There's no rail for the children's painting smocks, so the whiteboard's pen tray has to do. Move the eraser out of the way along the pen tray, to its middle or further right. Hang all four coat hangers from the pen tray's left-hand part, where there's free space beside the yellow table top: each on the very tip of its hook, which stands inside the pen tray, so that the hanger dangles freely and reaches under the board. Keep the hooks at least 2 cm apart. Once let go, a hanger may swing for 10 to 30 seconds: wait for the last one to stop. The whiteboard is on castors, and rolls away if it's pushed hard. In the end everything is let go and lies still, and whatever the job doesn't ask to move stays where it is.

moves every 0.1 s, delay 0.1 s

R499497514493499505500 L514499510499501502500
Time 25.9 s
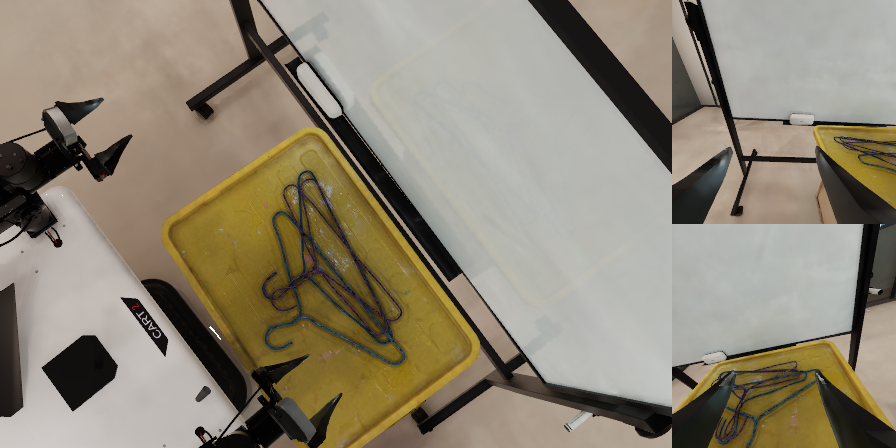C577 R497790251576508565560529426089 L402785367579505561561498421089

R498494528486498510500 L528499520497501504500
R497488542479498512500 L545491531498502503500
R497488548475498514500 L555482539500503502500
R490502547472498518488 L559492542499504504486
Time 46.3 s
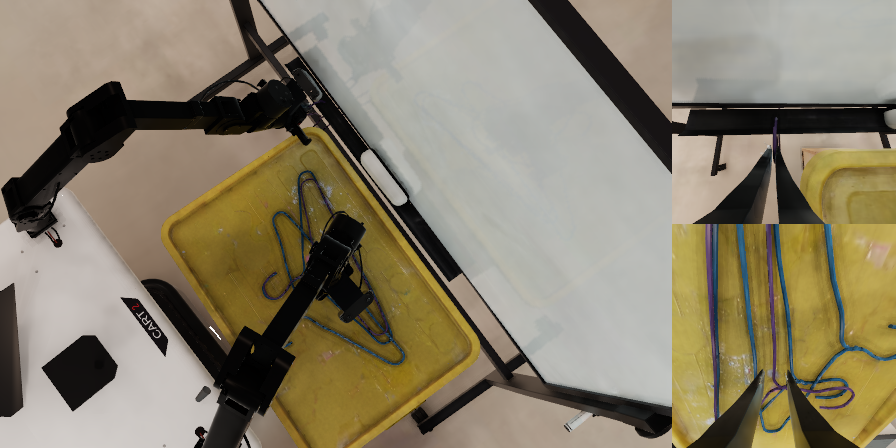C577 R496832298498600498425498434025 L488836391556573539558499419005

R500510501 L499503500
R500507500 L499503500
R500504500 L499503500
R500504500 L499503500
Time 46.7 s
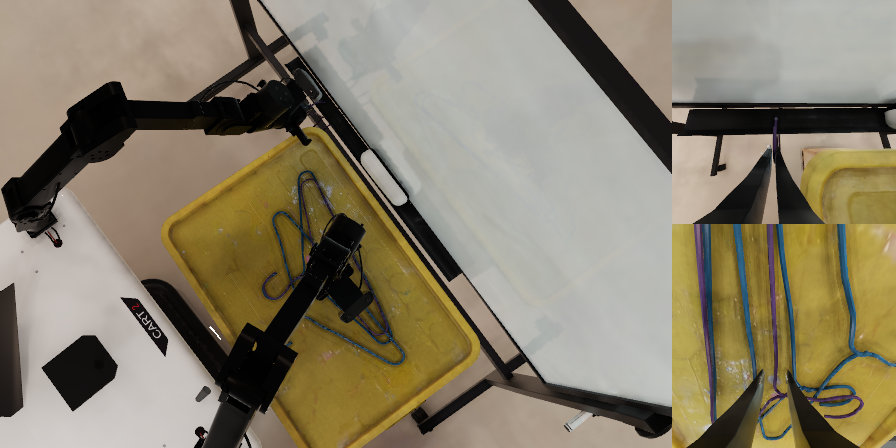C577 R497835298499600499425499434025 L488836391556573540558499419005

R500504500 L499503500
R500503500
hold
R500501500500500500475 L499501500500499501515
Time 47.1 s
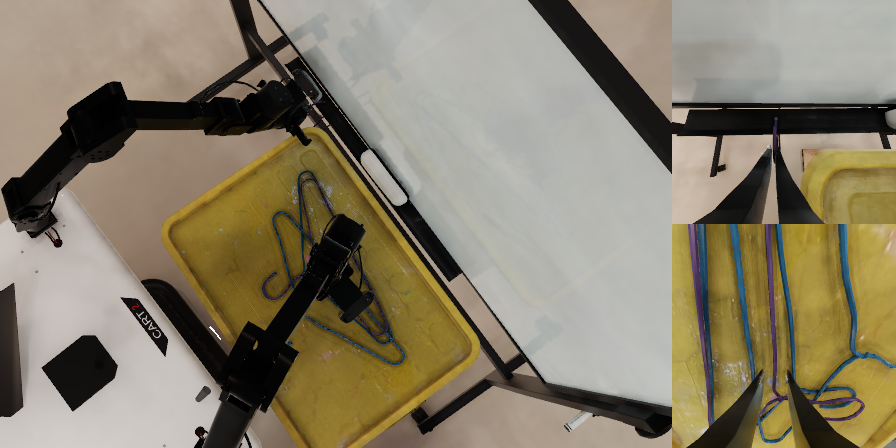C577 R497835298499600499425498434025 L488836391557572540558499419005

R500501500500500500475 L499501500500499501515
R500501500500500500488 L499502499500499501510
R500500500500500500491
R500500500500500500491
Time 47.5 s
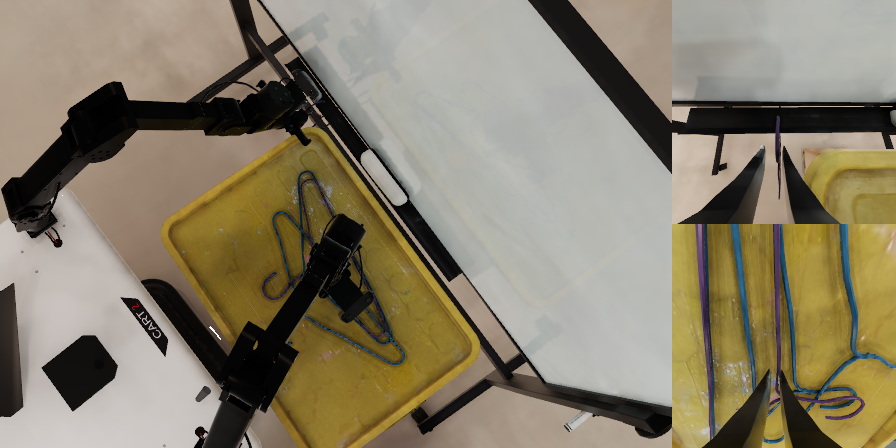C577 R497835298499600499425498434010 L487837392555573541559500419018

R500500500500500500491
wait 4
L496495497
L492490494
L483476487
L477463482
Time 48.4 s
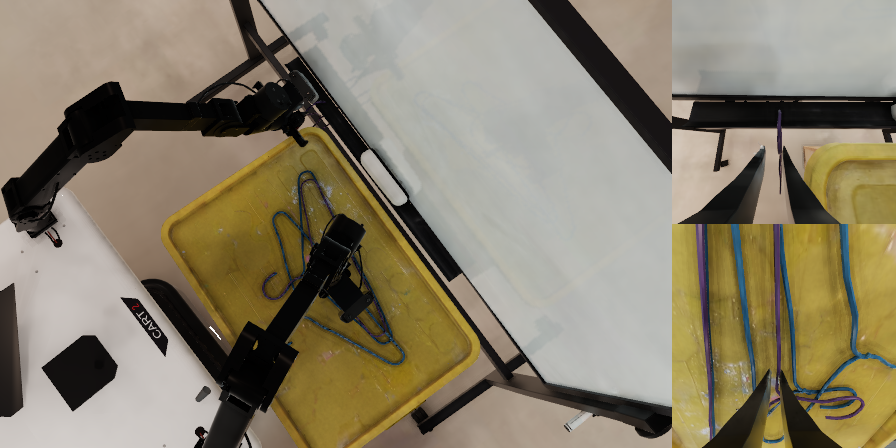C577 R497835298499600499425498434010 L484836390554574540559501419018

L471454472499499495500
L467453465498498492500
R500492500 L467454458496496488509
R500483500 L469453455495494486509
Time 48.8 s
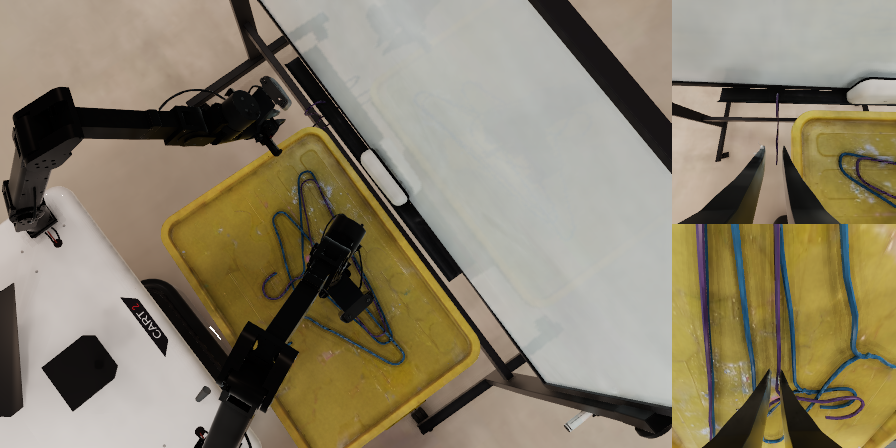C577 R497835298499600499425498434010 L473820378558571540560496420020

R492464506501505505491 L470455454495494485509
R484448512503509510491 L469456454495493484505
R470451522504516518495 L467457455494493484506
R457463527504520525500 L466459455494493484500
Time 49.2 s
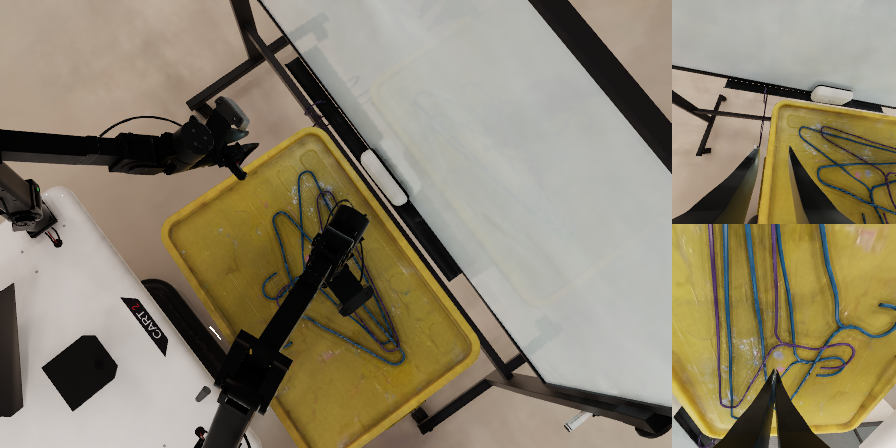C577 R495822303492600502420495440000 L460802360567562540563480425031

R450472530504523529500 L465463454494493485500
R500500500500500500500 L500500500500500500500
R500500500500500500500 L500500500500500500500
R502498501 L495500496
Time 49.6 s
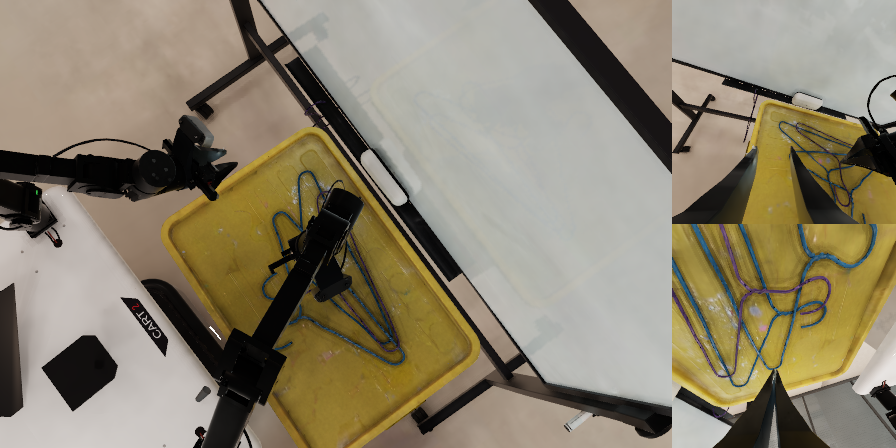C577 R486816310476597508414483452000 L454793350572555541564469429034

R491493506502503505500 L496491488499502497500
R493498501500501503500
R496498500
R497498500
